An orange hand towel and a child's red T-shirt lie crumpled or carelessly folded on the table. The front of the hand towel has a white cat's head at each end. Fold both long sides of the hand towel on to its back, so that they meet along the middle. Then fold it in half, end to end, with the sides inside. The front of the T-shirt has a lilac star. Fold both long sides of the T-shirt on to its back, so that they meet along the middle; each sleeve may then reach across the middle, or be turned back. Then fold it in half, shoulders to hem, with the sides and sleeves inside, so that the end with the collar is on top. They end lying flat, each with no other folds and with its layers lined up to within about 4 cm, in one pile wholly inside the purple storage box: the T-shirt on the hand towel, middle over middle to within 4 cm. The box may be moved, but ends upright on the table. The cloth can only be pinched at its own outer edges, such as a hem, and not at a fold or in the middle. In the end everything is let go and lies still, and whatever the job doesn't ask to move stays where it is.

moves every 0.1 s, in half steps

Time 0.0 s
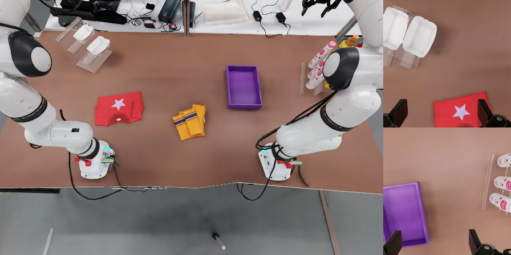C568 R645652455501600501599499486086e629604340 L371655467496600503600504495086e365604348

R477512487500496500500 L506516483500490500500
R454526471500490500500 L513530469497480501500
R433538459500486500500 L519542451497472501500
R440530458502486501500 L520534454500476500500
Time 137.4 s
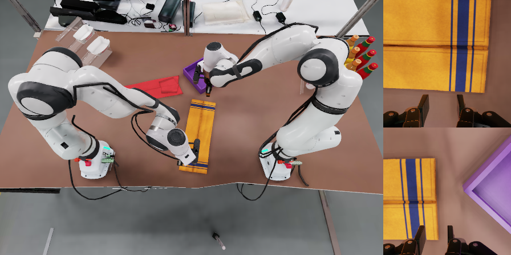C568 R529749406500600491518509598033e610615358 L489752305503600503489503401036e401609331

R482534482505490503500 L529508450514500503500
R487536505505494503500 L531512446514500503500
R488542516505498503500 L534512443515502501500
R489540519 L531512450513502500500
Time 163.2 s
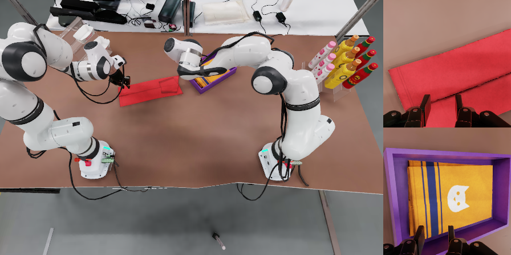C568 R514737445540587529572451549035e580638364 L393754421515599500599485497032e365603344

R542428509477496529500 L406488474501452503500
R537444498478496527500 L414488476501456503500
R533450492481496522500 L424502479503464504500
R525458485485494517500 L437512483505470504500
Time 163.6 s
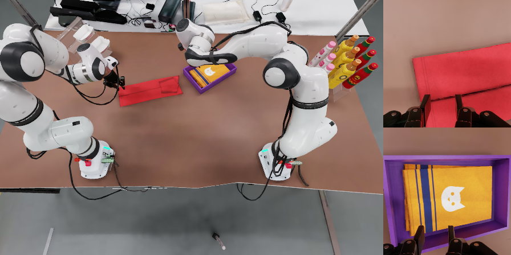C568 R518728449528594520578466553035e589631365 L385756419515599501598485512032e364602343

R518466482487494514500 L450518485505474504500
R515472483489494513500 L455522487503478504500
R515476483490494511500 L461524490501480503500
R516480485491496509500 L461524492501482503500
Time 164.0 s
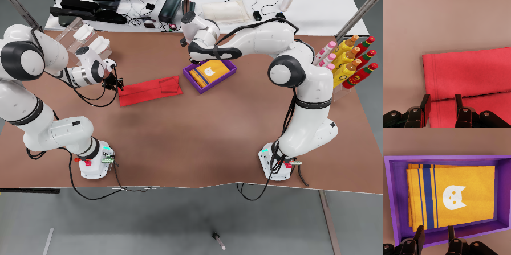C568 R519725449522596516579473555035e592629365 L382758417514599502597486518032e363603344

R517480484492496507500 L462524495501484503500
R514480485494496508500 L464522496503484504500
R514480485494494508500 L464522496503486504500
R514480485494494508500 L464518496503486504500
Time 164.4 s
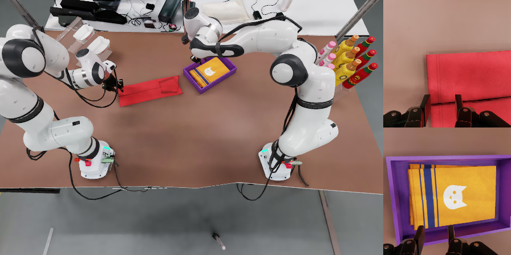C568 R520723450519597514580476555035e594628366 L381761417515599502597485521032e362604347

R515484483496496505500 L467512495503488504500
R513488482496496503500 L468506498503488504500
R510490480496496503500 L468502498503490504500
R508492479496496503500 L470500499503490504500
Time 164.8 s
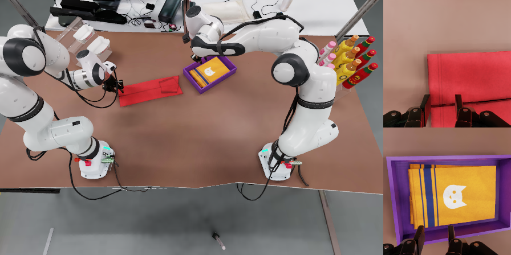C568 R520722450518598513580478555035e595627365 L381763417515599502596485522032e361605349

R510492480496496503500 L470500499503490504500
R511492486 L473500496503490504500
R510494489 L483500494503494504500
R505496494 L492498494
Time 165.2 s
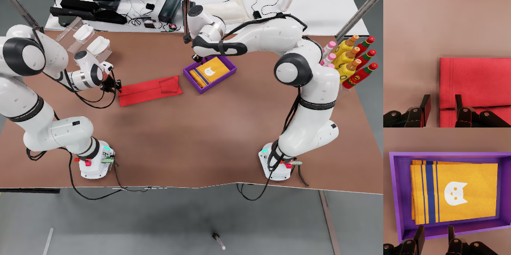C568 R521721448517598512580479557035e596625364 L377763417514599503595486526032e361605349

L500496496
L502494496
R496504503 L503492499
R496504503 L500492500
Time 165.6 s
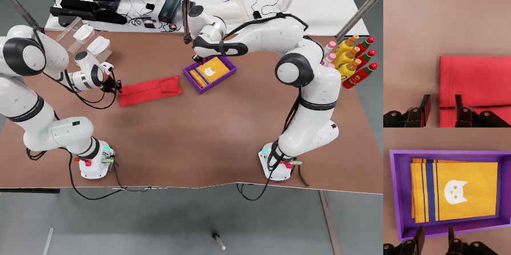C568 R522721447517598512580479557035e597625363 L377764417513599503595486526032e361605349

R498502504 L497492501
R498502504 L496494500
R498502504 L496494498
R496502503 L497496496
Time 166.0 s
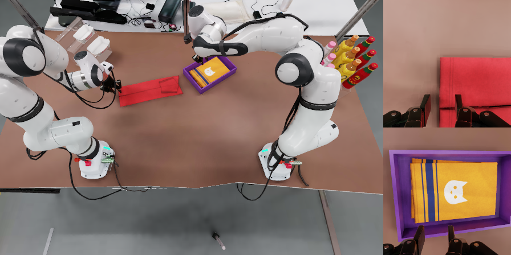C568 R522721447517598512580479557035e597625363 L377763417513599504596486526032e361604348

R496502503
R496502503
R496502503
R496502503
R496502503
R496502503
R496502503
R496502503
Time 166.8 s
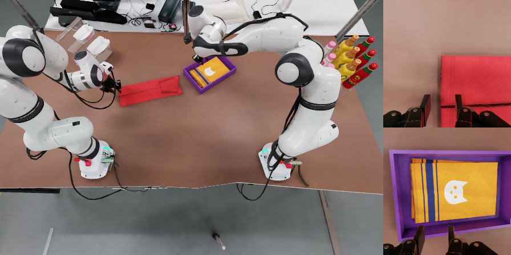C568 R522721447517598512580480557035e597625364 L377763416513599504596487526032e362604347

R496502503
R496500503
hold
hold
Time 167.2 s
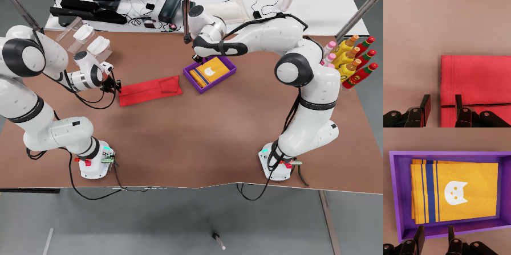C568 R522722448516598512580480557035e596625364 L377763416513599504596487526032e362604347

hold
hold
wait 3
R477516489496502503500
R454532480494504508500
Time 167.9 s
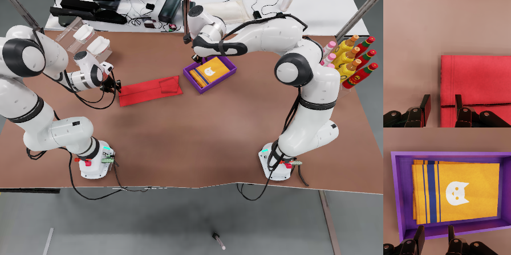C568 R520722447516598511580481557035e596626364 L377763416513599504596487526032e362604347

R437544474492506512500
R425552472493508514500
R419554474492510516500
R421552475492512516500
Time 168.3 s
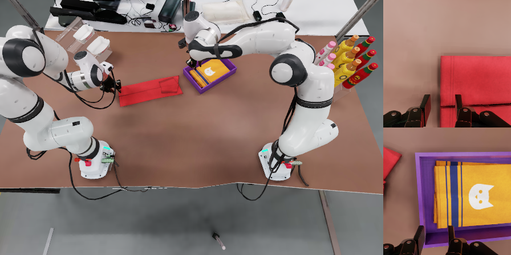C568 R511728443510599506581488558035e593629366 L377762417513599504596487526032e362604347

R421550475492514516500
R420550477492514516500
R423548476492514516500
R421550475492514516500
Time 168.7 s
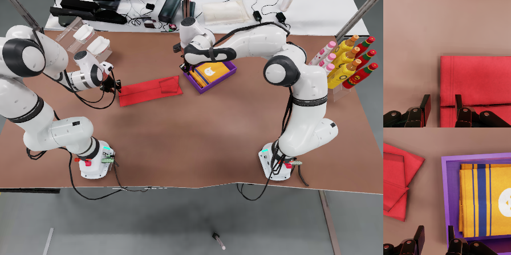C568 R500736438502600501583497555035e590635369 L377762417513599504596487526032e362604347

R419550474490514515500
R421548475490514515500
R423556476493514514500
R428562479493514514500
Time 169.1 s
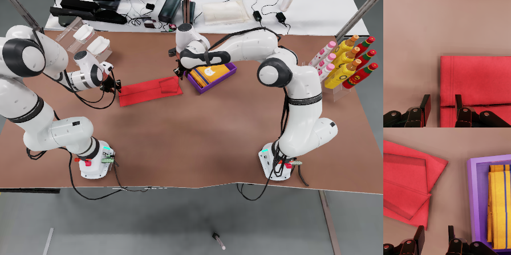C568 R488745434494600496585507552035e586642372 L377762417513599504596487526032e362604347

R434562479494512513500
R452546485496510509500
R466542492497510505500
R478536496498508504500
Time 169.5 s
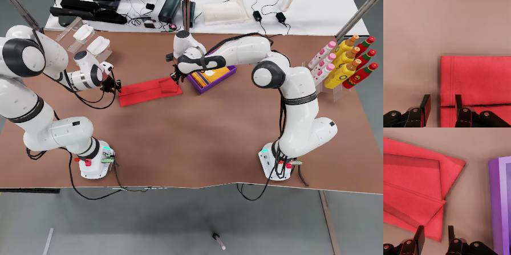C568 R482753431490599493586512550035e583648373 L377762417513599504596487526032e362604347

R483534498498508504500
R487534498499508502500
R487530498499506502500
R489526499502506501500
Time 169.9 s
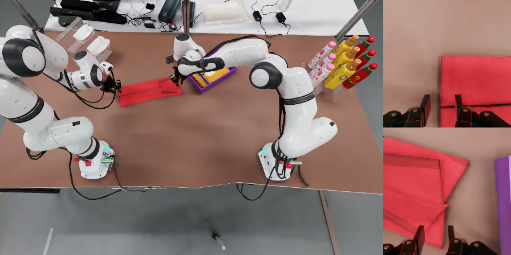C568 R481757431489599492586514549035e582651374 L377762417513599504596487526032e361604347

R489522499502506501500
R489520499502506501500
R491520500
R493518501503506499500
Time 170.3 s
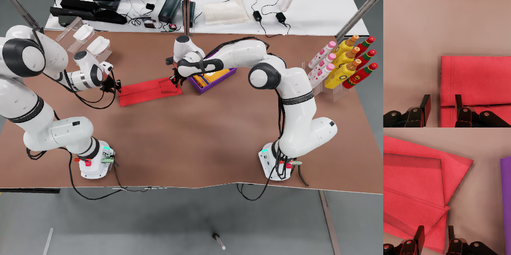C568 R480760431488599492586515548035e582653375 L377762417513599504596487526032e361604347

R493514501503506499500
R495508502503506499500
R496504505503506499500
R496502503504506500500
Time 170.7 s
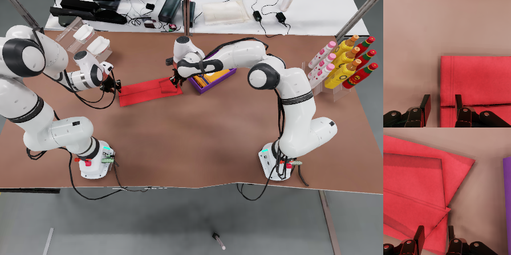C568 R480762431487599491586515548035e581654375 L377762417513599504596487526032e361604347

R496502503503504499500
hold
hold
hold
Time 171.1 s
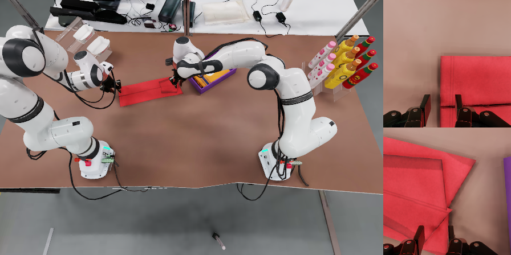C568 R479762430487599492587515547035e581654375 L377762417513599504596487526032e361604347

hold
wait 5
R516500490504500497500 L503502508
R531500482 L505502513
R531500482 L505502513
